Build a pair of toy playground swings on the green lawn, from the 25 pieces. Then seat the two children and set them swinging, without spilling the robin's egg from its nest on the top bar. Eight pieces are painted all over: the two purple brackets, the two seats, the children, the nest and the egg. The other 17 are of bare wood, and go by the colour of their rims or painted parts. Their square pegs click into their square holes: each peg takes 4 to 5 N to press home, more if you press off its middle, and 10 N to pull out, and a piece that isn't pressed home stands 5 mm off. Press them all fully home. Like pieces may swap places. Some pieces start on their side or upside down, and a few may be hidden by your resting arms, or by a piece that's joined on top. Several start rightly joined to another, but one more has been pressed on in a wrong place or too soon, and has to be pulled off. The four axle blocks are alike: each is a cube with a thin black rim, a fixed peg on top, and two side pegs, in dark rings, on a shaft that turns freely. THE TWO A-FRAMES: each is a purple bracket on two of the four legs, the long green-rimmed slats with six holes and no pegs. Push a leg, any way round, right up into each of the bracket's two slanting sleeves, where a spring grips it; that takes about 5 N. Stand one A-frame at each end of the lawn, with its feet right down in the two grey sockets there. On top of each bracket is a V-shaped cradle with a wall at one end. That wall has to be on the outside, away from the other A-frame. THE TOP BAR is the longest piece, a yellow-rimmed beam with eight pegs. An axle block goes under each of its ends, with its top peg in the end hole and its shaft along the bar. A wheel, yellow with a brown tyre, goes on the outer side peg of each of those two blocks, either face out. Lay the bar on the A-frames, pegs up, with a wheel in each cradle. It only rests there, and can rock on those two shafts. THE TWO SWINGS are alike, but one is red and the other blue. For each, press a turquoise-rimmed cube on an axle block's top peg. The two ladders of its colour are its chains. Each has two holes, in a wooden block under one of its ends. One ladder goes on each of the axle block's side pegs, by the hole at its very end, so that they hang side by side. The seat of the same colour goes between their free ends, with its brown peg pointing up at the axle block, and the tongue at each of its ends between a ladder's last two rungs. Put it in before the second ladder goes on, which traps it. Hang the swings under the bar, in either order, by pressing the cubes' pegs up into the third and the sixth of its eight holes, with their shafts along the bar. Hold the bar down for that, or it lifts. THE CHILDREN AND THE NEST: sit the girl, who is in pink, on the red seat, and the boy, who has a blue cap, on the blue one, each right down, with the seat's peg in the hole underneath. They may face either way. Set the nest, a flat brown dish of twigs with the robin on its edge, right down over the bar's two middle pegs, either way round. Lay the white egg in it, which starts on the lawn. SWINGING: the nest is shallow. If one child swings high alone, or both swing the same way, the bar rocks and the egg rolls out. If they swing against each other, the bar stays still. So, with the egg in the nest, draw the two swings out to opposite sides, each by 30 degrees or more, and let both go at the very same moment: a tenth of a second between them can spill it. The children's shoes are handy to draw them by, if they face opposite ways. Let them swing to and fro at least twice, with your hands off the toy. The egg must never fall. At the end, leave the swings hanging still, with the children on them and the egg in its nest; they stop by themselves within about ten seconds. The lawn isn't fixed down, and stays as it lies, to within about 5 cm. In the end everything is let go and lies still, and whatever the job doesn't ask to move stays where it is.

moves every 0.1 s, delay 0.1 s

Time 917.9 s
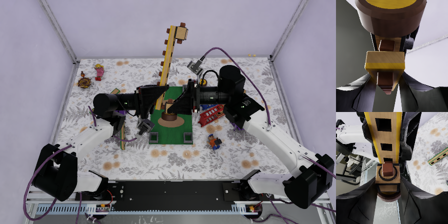C560 R497650340401509505510568572032 L496639349597479489523567570031

R498495501
R498495501
R498495501
R498495502
R498495502
R498495501
R498495501
R498495501
R499495501
R499495501
R498495501
R498495501
R498495501
R498494501503501501490 L502502498500501501490
R497492501504501502490 L503503496500502501490
R499491503504502502490 L503504496499502502490
R500490506504503502490 L504505496499503502490
R500490506505503502490 L504506496499503502490
R500489507505503503490 L504507496499503502490
R500489507505503503490 L504508495499504503490
R500489507505504503490 L504508495499504503490
R500489507505504503490 L505508495499504503490
R500489507505503503490 L505508495499504503490
R500489507505503503490 L504508495499504503490
R500489507505503503490 L504508495499504503490
R500490507505503502490 L504508496499503503490
R500491506505503502490 L504507496499503502490
R499493504504502502490 L503506498499502502490
R498497500502500501490 L502505500
R498499500 L501504501499501501490
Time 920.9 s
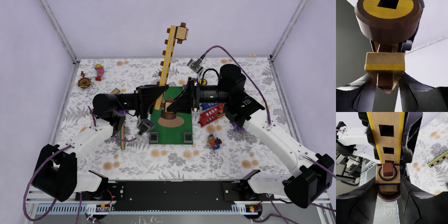C560 R496648340400508506510567573032 L496639349597478489523567571031

R498500499501500500490 L501504501
L501504501
L502504501
L502505501
L502504501
